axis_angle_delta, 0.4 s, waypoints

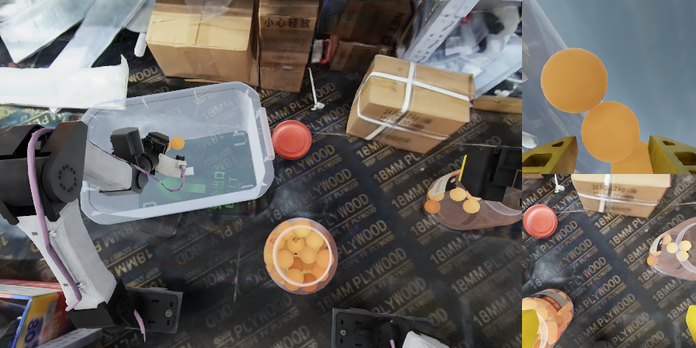R 276 -322 481, 45 -2 -89, -2 -100 1, 94. L 411 328 55, 64 2 -77, -73 32 -60, 47. Camera 142 0 844, 26 3 -96, 10 -100 0

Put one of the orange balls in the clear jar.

left position: 0.5 -0.2 -0.5; rotation: 0.95 0.09 0.30 0.9; gripper: 4.6
